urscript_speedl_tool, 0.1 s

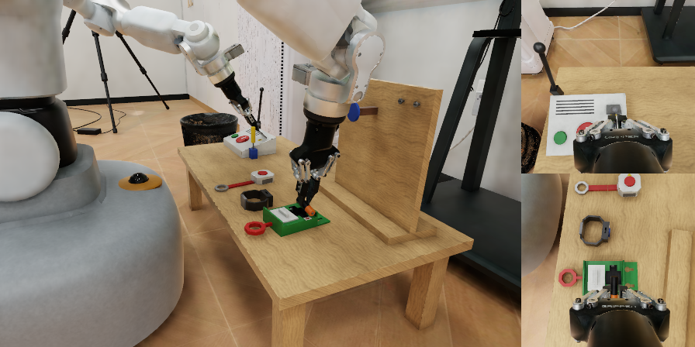R 85 285 589, -11 97 20, 88 0 47, 13. L -14 252 1045, 49 84 23, 42 0 -91, 4. Camera 559, 0 36 93, 100 0 0

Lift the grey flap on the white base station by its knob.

speedl(in_tool([0.000, 0.000, 0.000, 0.00, 0.00, 0.00]), a=5) # right
rq_move(255) # right
speedl(in_tool([0.059, -0.004, 0.016, 0.03, -0.72, 0.03]), a=5) # left
rq_move(246) # left
